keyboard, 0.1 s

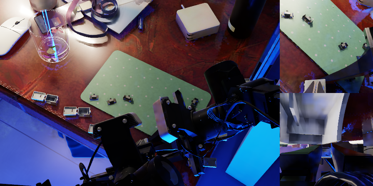R 45 692 302, -84 52 -16, 18 0 -98, 15. L 23 668 292, 15 56 81, 90 -42 13, 0. Camera 704, 2 85 52, 100 -3 0

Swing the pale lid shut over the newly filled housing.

R> x9 L> f1
